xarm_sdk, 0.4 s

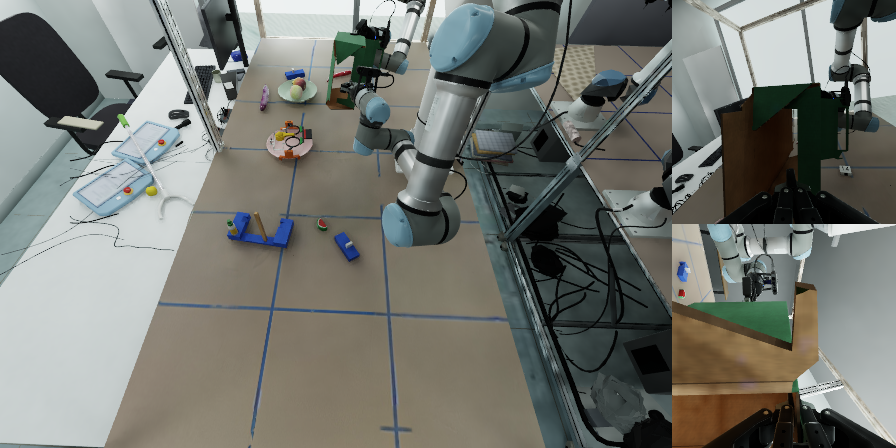R 347 -311 400, 54 77 33, -13 -30 94, 4. L 356 8 359, 27 -94 -22, -95 -22 -22, 0. Camera 388 1115 996, 1 -56 -83, -100 -3 1
right.set_servo_cartesian([346.8, -310.5, 399.7, 70.9, -3.5, 146.1])
right.set_gripper_position(40)
left.set_servo_cartesian([355.6, 7.6, 359.1, -135.2, -71.6, -120.0])
left.set_gripper_position(0)

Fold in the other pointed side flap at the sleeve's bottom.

right.set_servo_cartesian([346.8, -310.4, 399.9, 70.9, -3.4, 146.0])
right.set_gripper_position(0)
left.set_servo_cartesian([360.8, 16.1, 324.4, -135.1, -71.6, -120.0])
left.set_gripper_position(3)
